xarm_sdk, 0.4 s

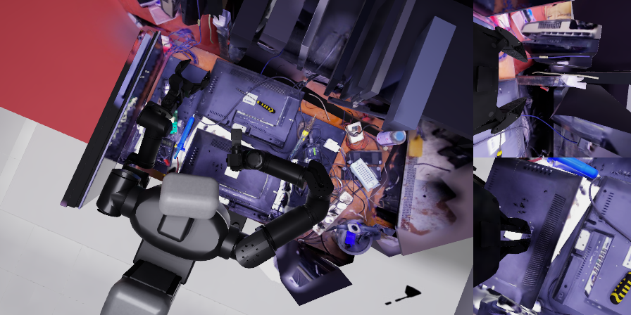R 258 -83 90, 0 0 -100, 39 -92 0, 12. L 590 226 210, 94 -14 -30, -15 -99 1, 92. Camera 222 -96 1462, 4 1 -100, 39 -92 0
right.set_servo_cartesian([258.2, -82.7, 89.6, 179.8, -0.1, 23.1])
right.set_gripper_position(108)
left.set_servo_cartesian([589.6, 225.9, 209.8, 178.4, -72.8, -6.9])
left.set_gripper_position(850)

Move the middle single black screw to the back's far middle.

right.set_servo_cartesian([255.8, -82.8, 98.1, 179.8, 0.1, 22.2])
right.set_gripper_position(122)
